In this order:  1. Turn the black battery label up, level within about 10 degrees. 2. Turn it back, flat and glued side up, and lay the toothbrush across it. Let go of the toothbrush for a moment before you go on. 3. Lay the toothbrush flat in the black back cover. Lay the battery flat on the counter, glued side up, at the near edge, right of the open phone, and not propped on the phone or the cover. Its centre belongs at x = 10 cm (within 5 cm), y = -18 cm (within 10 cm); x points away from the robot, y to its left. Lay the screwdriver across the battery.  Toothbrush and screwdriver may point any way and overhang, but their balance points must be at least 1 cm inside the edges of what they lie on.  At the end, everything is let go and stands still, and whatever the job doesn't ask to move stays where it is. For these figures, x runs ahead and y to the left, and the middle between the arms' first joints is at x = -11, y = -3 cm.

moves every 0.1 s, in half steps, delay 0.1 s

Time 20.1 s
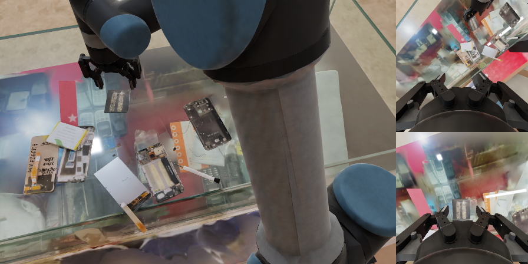C557 R448666391500600500600500499072 L401599343500600499588500453085

R498532496
R500518498
R500514500
R500508500
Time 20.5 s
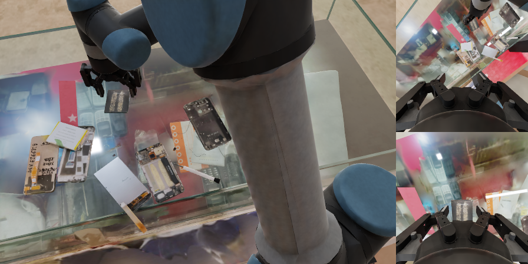C557 R447671390500600500600500499072 L401599343500600499588500453085

R500506500
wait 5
R500502500
hold
R500504500
hold
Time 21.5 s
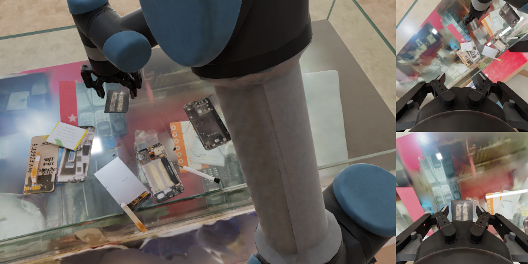C557 R447673390500600500600500499072 L401599343500600499588500453085

R500504500
hold
R500504500
hold
R500504500
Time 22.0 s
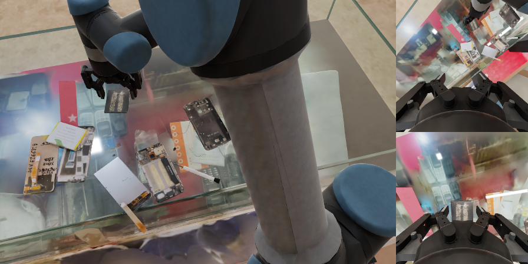C557 R447673390500600500600500499072 L401599343500600499588500453085

hold
R500504500
hold
R500504500
R500500500
hold
R500498500
R500496500
R500494500
R500494500
R500496500
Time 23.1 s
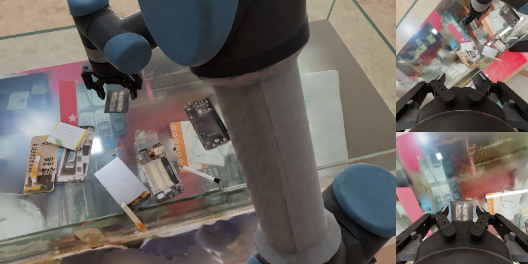C557 R447674390500600500600500499072 L401599343500600499588500453085

R498494500
R498494500500498502500
R498494500
hold
hold
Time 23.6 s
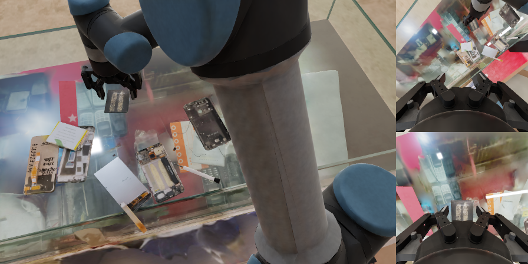C557 R447673390500600500600500500072 L401599343500600499588500453085

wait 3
R500498500
R500496500
hold
hold
R500500500500500500477
